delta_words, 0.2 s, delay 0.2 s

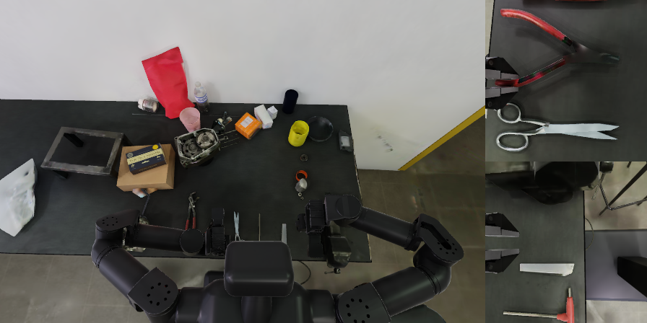R 235 1094 198, -2 100 -2, -100 -2 4, 16. L -90 1191 142, 0 100 1, 100 -1 7, 10. Camera 1219, 0 91 41, 100 0 0

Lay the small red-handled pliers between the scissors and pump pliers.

R right 0 open 1 L down 13 near 2 tipaway 0 open 13
